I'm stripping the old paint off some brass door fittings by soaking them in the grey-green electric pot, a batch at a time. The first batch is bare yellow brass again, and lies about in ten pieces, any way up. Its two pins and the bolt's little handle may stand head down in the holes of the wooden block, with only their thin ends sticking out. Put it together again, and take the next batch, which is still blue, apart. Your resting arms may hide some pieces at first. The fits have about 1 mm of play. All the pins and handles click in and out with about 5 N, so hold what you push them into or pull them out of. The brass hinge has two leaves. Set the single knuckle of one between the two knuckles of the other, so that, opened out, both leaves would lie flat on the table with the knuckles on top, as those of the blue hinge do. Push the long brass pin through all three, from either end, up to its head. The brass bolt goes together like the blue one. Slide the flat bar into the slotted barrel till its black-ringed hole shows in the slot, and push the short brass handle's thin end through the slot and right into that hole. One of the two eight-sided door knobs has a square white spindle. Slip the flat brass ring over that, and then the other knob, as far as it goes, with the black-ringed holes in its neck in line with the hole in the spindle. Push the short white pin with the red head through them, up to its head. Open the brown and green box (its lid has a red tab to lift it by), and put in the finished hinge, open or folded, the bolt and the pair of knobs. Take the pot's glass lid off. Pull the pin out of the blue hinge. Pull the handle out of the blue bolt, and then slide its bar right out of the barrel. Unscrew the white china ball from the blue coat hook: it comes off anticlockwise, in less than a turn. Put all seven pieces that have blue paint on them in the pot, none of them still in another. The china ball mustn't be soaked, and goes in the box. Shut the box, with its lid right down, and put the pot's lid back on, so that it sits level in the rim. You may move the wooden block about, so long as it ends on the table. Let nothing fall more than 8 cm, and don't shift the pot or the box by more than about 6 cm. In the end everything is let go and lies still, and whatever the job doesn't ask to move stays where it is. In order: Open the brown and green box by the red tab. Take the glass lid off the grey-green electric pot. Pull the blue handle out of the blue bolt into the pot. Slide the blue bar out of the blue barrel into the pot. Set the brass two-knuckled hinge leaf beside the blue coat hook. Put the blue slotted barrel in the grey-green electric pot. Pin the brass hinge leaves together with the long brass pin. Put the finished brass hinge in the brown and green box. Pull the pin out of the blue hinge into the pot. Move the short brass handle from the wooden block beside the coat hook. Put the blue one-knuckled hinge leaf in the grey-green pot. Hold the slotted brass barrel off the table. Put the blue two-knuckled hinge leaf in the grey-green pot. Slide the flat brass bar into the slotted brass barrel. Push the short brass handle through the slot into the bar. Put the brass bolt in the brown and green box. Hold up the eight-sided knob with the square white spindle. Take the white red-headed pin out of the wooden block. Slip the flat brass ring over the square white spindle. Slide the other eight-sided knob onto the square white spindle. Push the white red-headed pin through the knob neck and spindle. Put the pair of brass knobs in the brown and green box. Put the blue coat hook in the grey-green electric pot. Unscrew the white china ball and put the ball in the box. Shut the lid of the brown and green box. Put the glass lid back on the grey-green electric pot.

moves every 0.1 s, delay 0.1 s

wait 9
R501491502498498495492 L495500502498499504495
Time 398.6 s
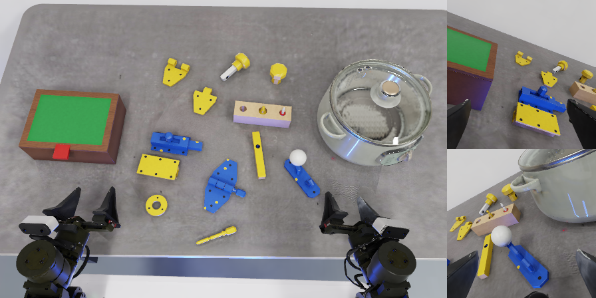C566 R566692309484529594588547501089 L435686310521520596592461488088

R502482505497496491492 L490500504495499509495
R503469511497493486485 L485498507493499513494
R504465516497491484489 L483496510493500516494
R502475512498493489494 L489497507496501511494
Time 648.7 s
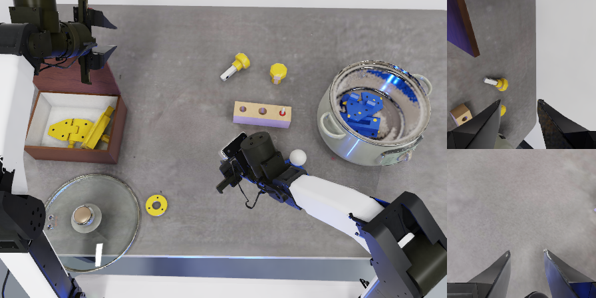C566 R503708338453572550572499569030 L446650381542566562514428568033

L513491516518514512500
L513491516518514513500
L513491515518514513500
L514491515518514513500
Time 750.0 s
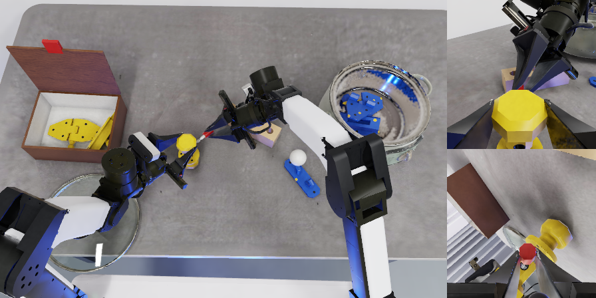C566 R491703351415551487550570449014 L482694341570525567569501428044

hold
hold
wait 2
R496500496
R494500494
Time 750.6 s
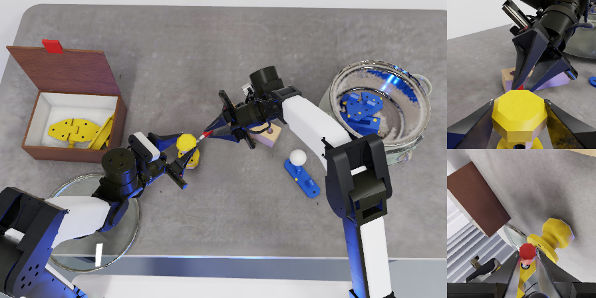C566 R491703351415551487550570449014 L482694341570525567569501428044

R494499494
R495499496
R496500497
R496501498
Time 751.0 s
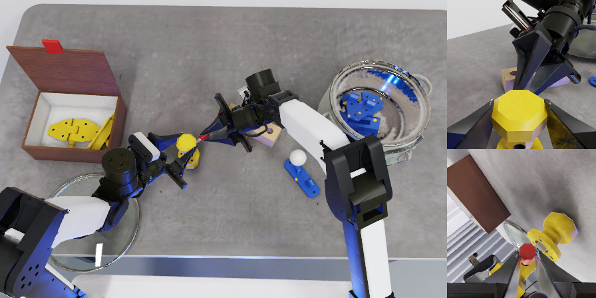C566 R488702348414550486549570449014 L482694341570525567569501428044

R496501498
R496501497
R497501498
hold
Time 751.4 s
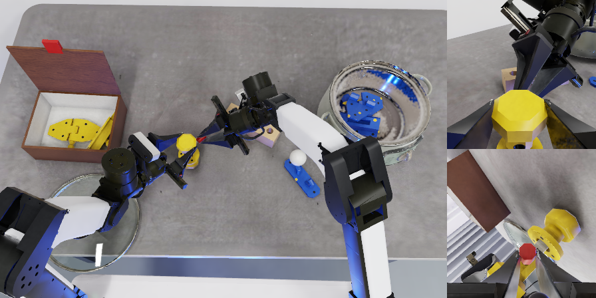C566 R486702346415550486549570449014 L482694341570525567569501428044

hold
hold
hold
R497501498
R494500495
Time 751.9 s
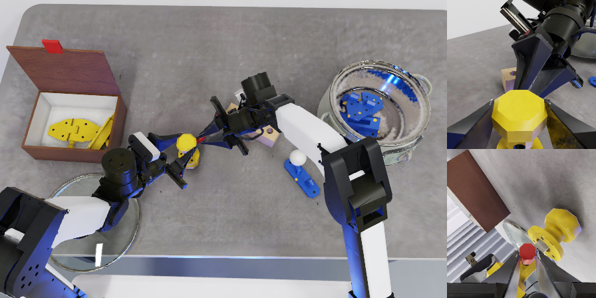C566 R486702346415550486550570449014 L481694341570525567569501428044

R493500494
R494501495
R492501493
R492501493
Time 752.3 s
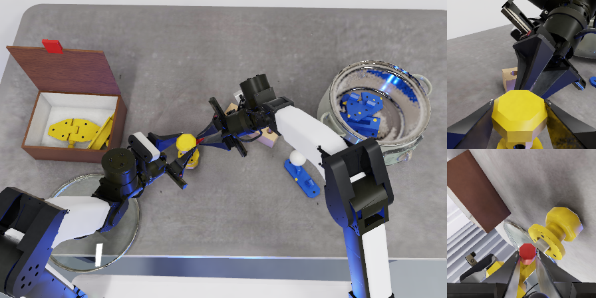C566 R485702346415551488549570448014 L481694341570524567569501428044

R491501491
R491501491
R494501494
R495500495
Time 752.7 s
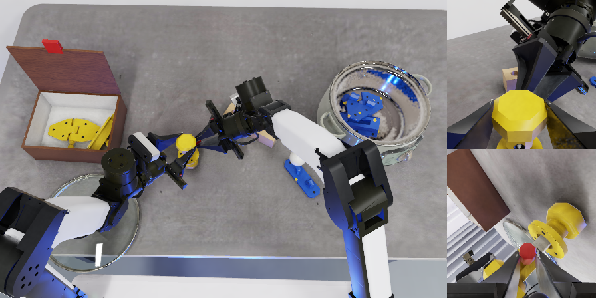C566 R483702344415551488549570449014 L481694341570524568570501428044

R495500495
R495501495
R495500495
R495500495
R496500496
R496500496
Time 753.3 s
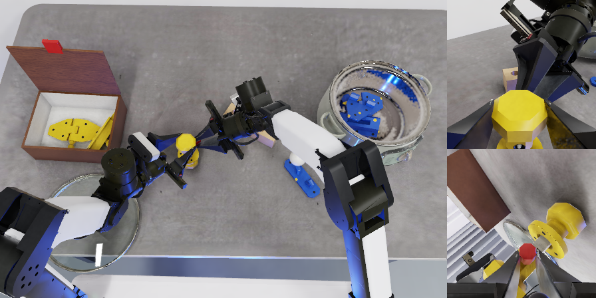C566 R483702344415551488549570448014 L481694341569524568570501428044

R496500496
R497500496
R497500496
R497500496
R497500496
R497500496
R497500496
R497500496
R497500496
R499500498
R501500500
R501500500
R501500500499499501514
R501500500499500501512
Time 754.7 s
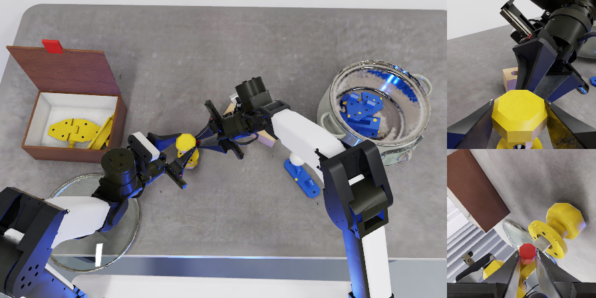C566 R483702344415552488550570449014 L481694341569525568570501428044

R501500500499500501510
R502498502
R502498502
R502498502
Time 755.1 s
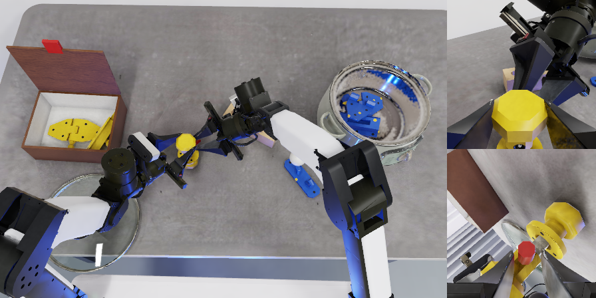C566 R483703343415552488550570448024 L481694341569525568570501428044

R502498502
R502498502
R502498502
R501499502
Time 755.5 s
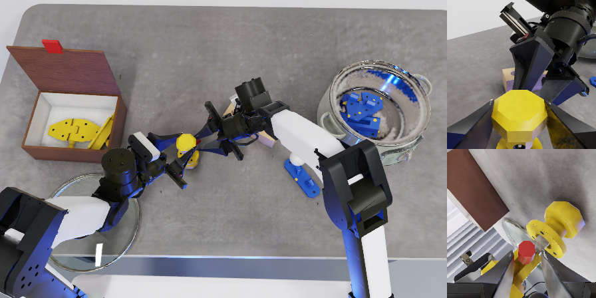C566 R483703343415551487549570448024 L481694341570525568569501428044

hold
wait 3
R508496502 L495497495
R515492503 L489496490
R524488505500503498500 L482494484
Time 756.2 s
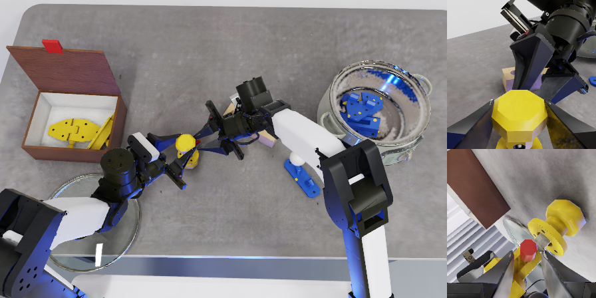C566 R484702343414550486549570448024 L481693340570525567569500428044

R529486506499505497500 L478492483
R532487504496509495507 L478489491502498502490
R532491501492512493507 L480486499503498504490
R531493500490516493511 L482482517506497509490
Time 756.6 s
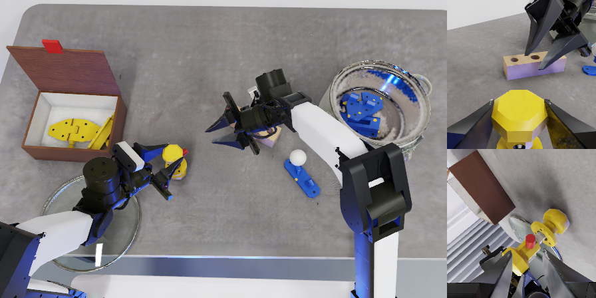C566 R494695345414550490546569444029 L473693334569530566570499428044

R531495500490518492507 L484478530508497512490
R522499501493513494500 L489479527508497510490
R520499502493513494507 L487478528508497511490
R523499500492515494507 L485476532507497513490
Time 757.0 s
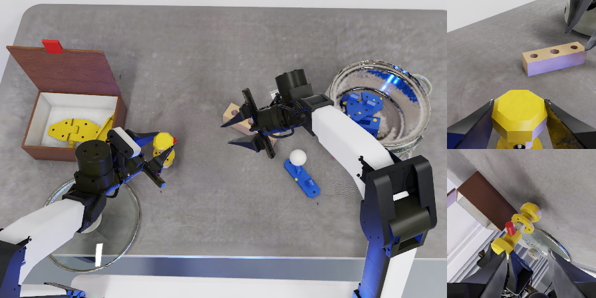C566 R502691344416554498540560430038 L468691341563537568571509430044

R523499500493514494500 L486474532508497512490
R523499500493515495507 L483474529507497514490
R525500498492516495507 L479473530506497516490
R522500499493514495500 L483473525506498514490
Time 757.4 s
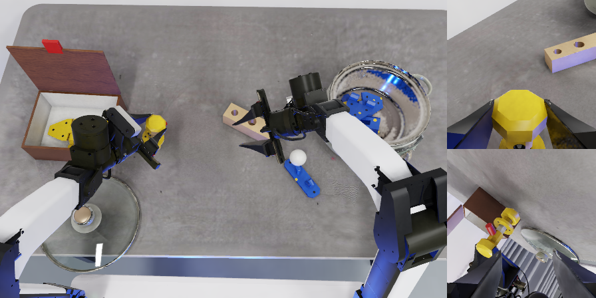C566 R509689343418557506530552420047 L463686350554546571570523432044

R523500499493515495505 L480472522505498515490
R526502496491517495505 L477470521504499517490
R522502497493515496500 L481471519505499513490
R523502497493516496500 L478472516505500515490
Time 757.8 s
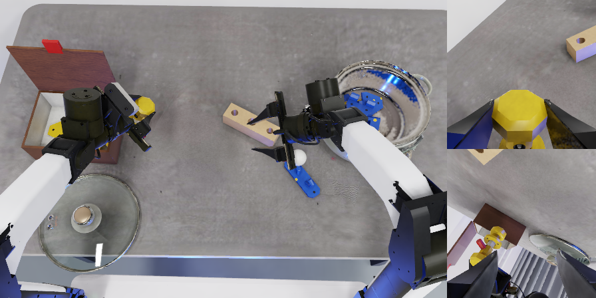C566 R517687341421560514518544412053 L457678357544555571564536432044

R527502494492519496500 L473470514503500518490
R521502497494515497500 L480472512504500513490
R521505497493515497500 L478482511503501514490
R525508494492518497500 L474490511501502517490
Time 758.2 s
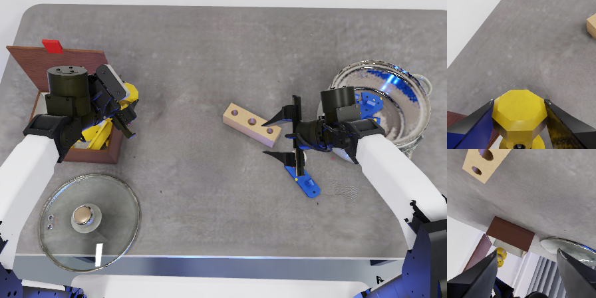C566 R523686338425562522504537407053 L449673360534563570556545431044

R531510491491522497500 L468495514501503520490
R531513492491523498500 L466502515501503521490
R530516491491523499500 L466509513500504521490
R530517491491523499500 L466509513499505521490
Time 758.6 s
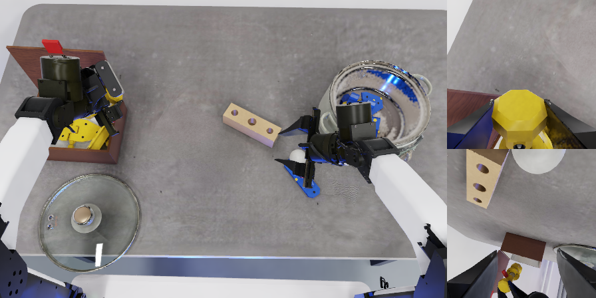C566 R531688335430565530486529405053 L441675363524572565544552427044

R529517490491523499500 L467507512498507520490
R529518489492523500500 L467508511498507520490
R529519488492523500500 L466509509497508519490
R529519488493523501500 L466509508496508518490
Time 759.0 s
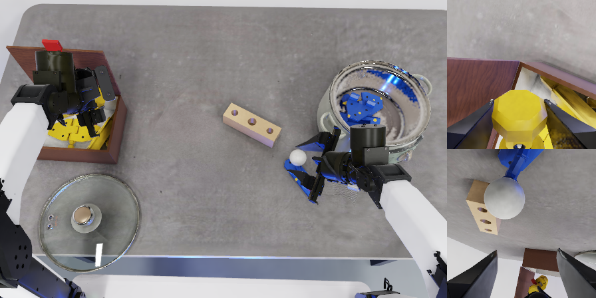C566 R541694329439567541459517410053 L427684364508583555522553418044

R528519488493524501500 L468511507496508517490
R528519487493524502500 L471514506496507515490
R526519487494523502500 L478520507498505511490
R524518487494521502500 L486521508501504507490
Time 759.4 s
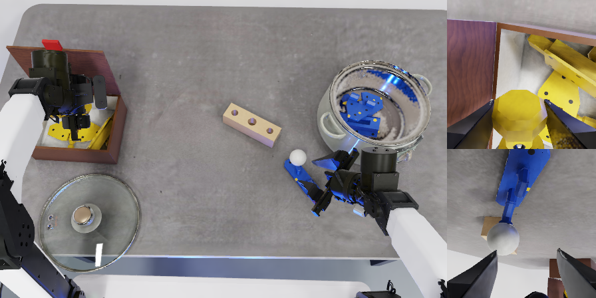C566 R549700323448569550437509423053 L417693364498589546505546411044

R519514491496516501500 L491515509503502505490
R515513495497514500500 L493511510504501503490
R512514497497512500500 L494508511506500502490
R511514497497512500500 L495508510506500502490
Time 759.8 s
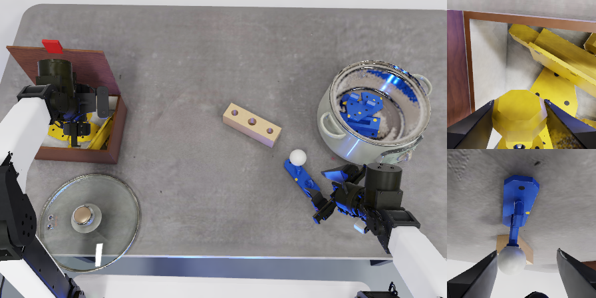C566 R553704320454569555425503434053 L415702364496590543501543410044

R510512497498510500500 L496505509505500502490
R509509498498508499500 L496499510505499502490
R506508501499506499500 L496497510505499502490
R505509502499505499500 L496497510505499501490
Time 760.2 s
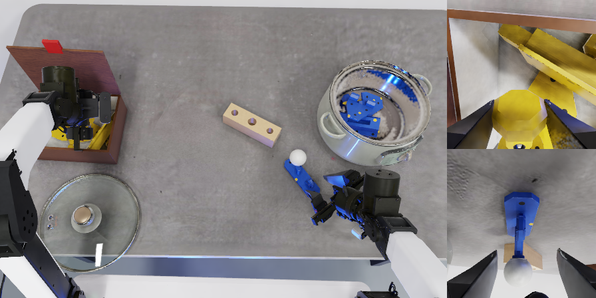C566 R555707319457570557421501439053 L415706364496590543500543410044

R504511502499505499500 L496498509505500501490
R503511502499505499500 L496498508505500501490
R503511502499505498500 L497500507504499501490
R504509501499505498500 L497499506503499501490
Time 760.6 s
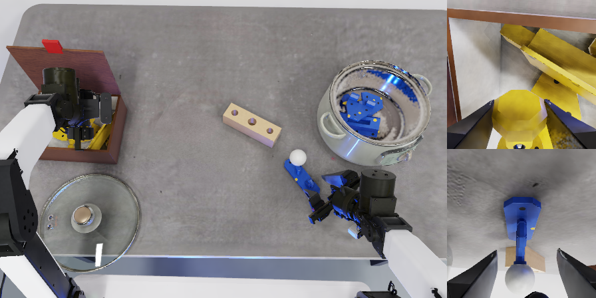C566 R554709320457569558420500441053 L415707365495589545500545411044

R505506500499504498500 L496497506503499501490
R506505499499503499500 L497496505503499501490
R506504498498503499500 L497496506503499501514
R505504498499503499500 L497496505503499501512
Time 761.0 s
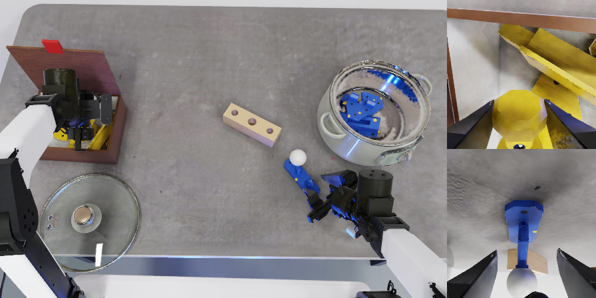C566 R554711321458570559419500442053 L415708365495589545499545411044

R504504498499503498500 L497496505503499501510
R504503499499502498500 L497496505
R503501500 L498497503
R502501499 L499497502
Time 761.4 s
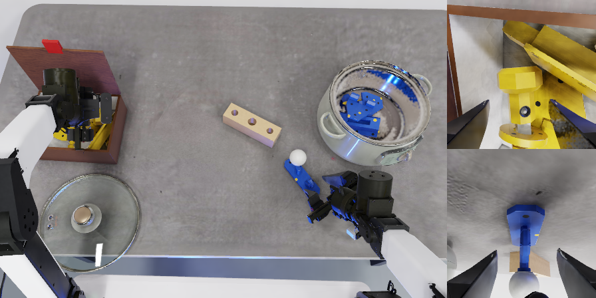C566 R555711321460571559418501443053 L415707366494589546499546411054

L500498501
hold
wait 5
R496507506
R492513511
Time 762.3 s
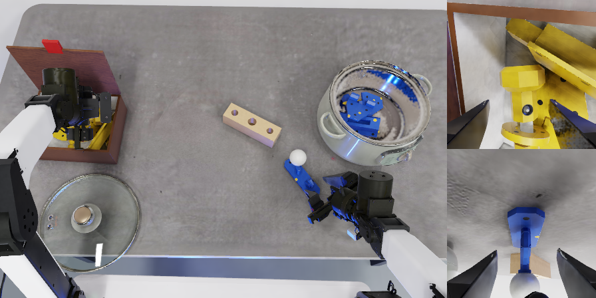C566 R555712321461571558418501443053 L414707366494588547500547412054

R491514513
R493509512
R495506511
R495505510
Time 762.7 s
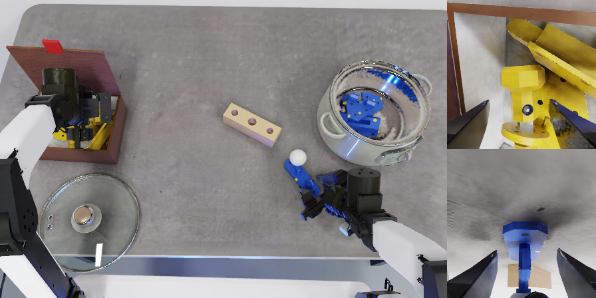C566 R553717323461572557418501443053 L414707366494588547500547412054

R495504508
R497502505
R498502505
R497503506
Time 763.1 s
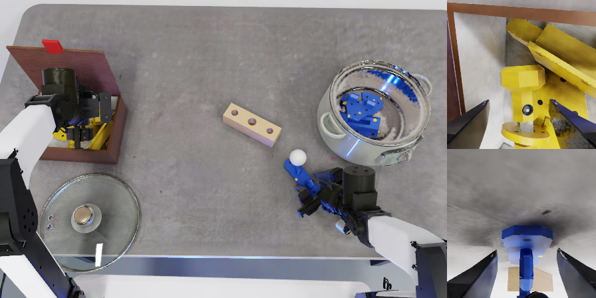C566 R552719326461571558418501443053 L414707366494588547500547412054

R496504506
R496504505
R498504502
R500504500
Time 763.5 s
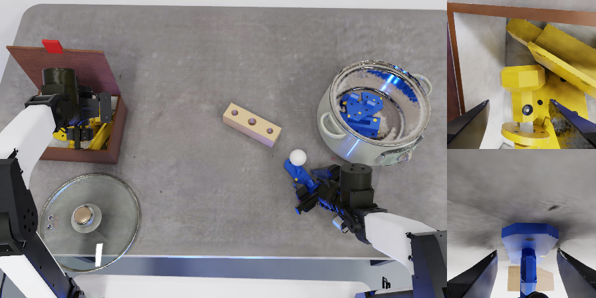C566 R551720328460570559418501443053 L414707366494588547500547412054

R501504498498501500460
R501504498498501500460
R501504498499501500460
R501504498499501500465
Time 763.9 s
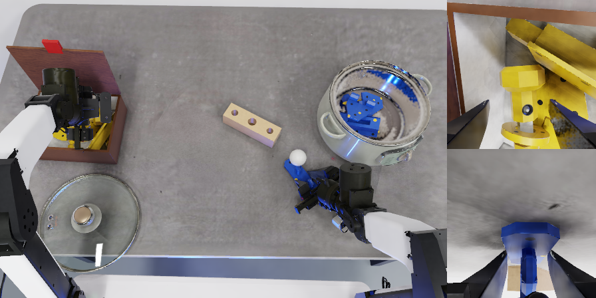C566 R550720328460570559418501443036 L414707366494588547500547412054

R501504498499501500465
R501504498498501499464
R501503498
R501503498
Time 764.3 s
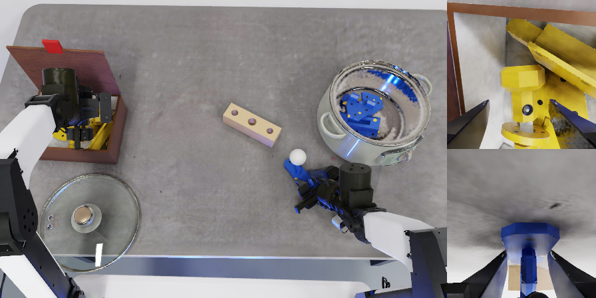C566 R550720329460569560418501443036 L414707366494588547500547412054

R501503498
R501502498
R501502498
R501503498
R501502498
R501502499
R501502499
R501502499
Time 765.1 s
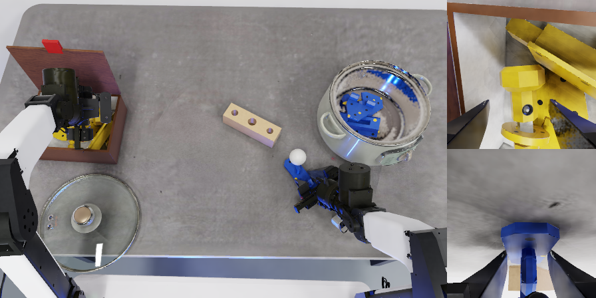C566 R550720329460570560417501444036 L414707366494588547500547412054

R501502499
R501502499
R501502499
R500493500500499500490 L500487501
R499485501 L500474501
R493471505502495499490 L504459502500503501500
R486457512505491499490 L507455500499505502500
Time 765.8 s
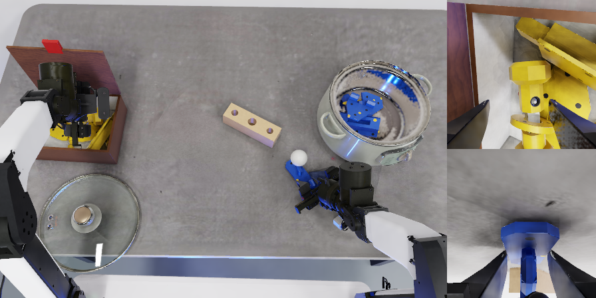C566 R551719327463574557417501444036 L414701367494588548500548412054

R476448518510485500490 L516455498497510505500
R471446521512482500490 L522457496496514507500
R469458519512481500490 L526463494496516508500
R468468518513481500490 L524469492496516508500
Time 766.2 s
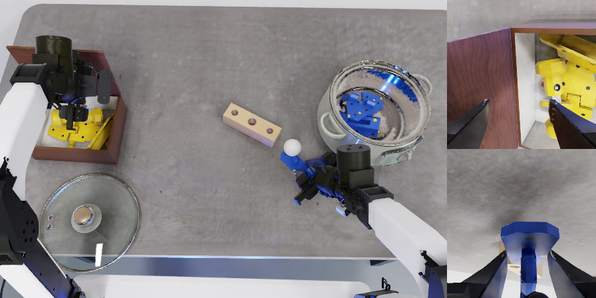C566 R546707331460574553426507433036 L421683368495588548486547413054

R472476516512483501490 L518478493497513507500
R469478518513482502490 L521484493497515508500
R464479521514479502490 L525487492497518509500
R459480522516477501490 L530492492497521510500
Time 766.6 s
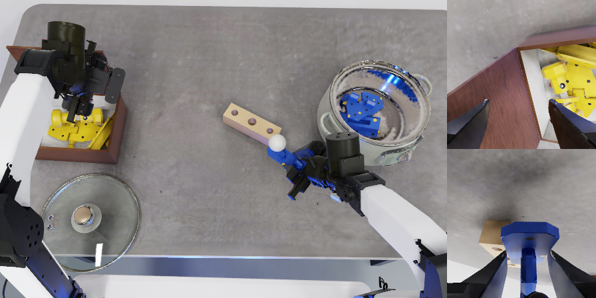C566 R538705334454574549440514421036 L430674366496588546466542416054

R458479522517477501490 L529498492497521511500
R457480521517477502490 L528501492498520511500
R456481520517477503490 L528501492498520511500
R455483518518477503490 L527502491498521511500
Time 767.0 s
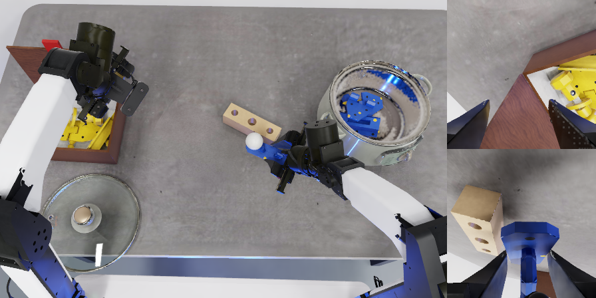C566 R527706339446572543462525411036 L442673363497589545441535427054

R455484517518477503490 L527502490498521511500
R455490515518477504490 L526503489498521511500
R456496514518478504490 L526503488498520511500
R468491511514484505490 L515502492498513507500
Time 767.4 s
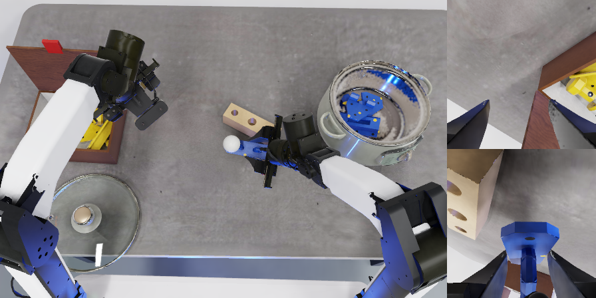C566 R516708343440570538482535408036 L451673360497589545423527442054

R471492510513486506490 L515501491499514507500
R470496511514486506490 L519502489499517509500
R474494508511488506490 L524502487499520511500
R482484508509492507490 L527502486499521511500
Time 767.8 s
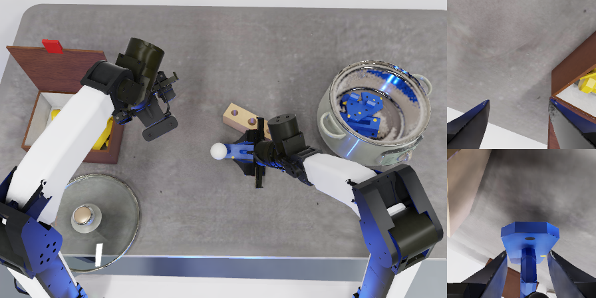C566 R507716344436569533499543410036 L460674356498589545410518461054

R487477510509495508490 L524502486499520512500
R489478509508496508490 L523502485499521512500
R489479508507496507490 L522503484499521512500
R490480507506496507490 L521503483499521512500
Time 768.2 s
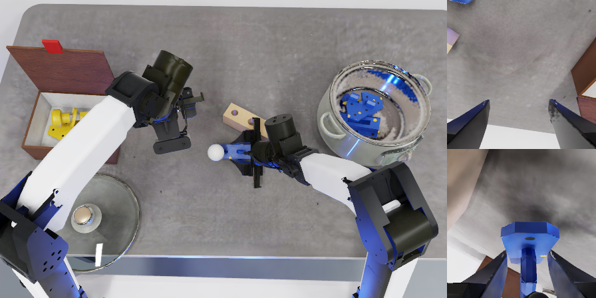C566 R506715344434567533501545411036 L471674351499589546401506486054

R492484506505497506490 L521502483500521512500
R495489504504499504490 L520501483500521512500
R497493503502500502490 L520501483500520512500
R499496501 L519502482500520512500
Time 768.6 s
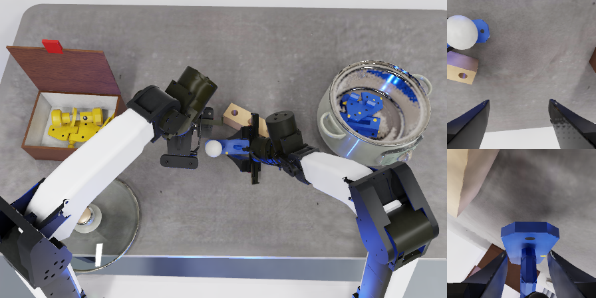C566 R504712346430562535501549413036 L480674344500589546401494511054

L519505481501521512500
L518508481501521513500
L518510482502520512500
L516511484502519511500
